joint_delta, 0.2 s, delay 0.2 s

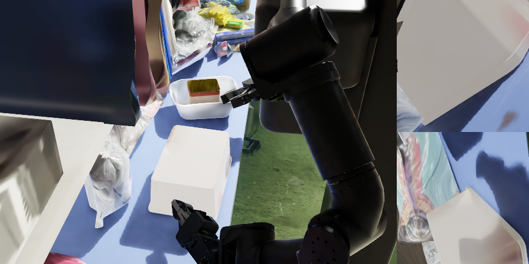R joints 63 -43 13 -102 133 41 -24, 142 -254 119, 82 52 -23, -39 81 44, 85. L joints 35 38 -23 -93 -120 13 45, 214 143 81, 58 -81 -6, 52 42 -74, 0. Camera 44 969 957, 12 -78 -61, -99 -15 0

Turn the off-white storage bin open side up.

R388501566520371391378501
